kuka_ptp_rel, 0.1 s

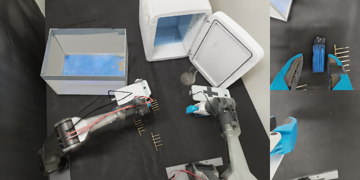R joints -18 74 -56 0 62 142, 265 -305 82, 23 -3 -97, -9 -100 1, 29. L joints 13 119 -96 15 64 51, 298 -55 28, 28 -1 -96, 32 -94 10, 49. Camera 20 -30 968, 36 1 -93, 7 -100 1

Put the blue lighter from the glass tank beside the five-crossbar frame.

R: GRIP(29.7)
L: PTP_REL {A1 -0.83, A2 -1.69, A3 0.92, A4 -0.01, A5 0.28, A6 0.16}
L: GRIP(50.5)
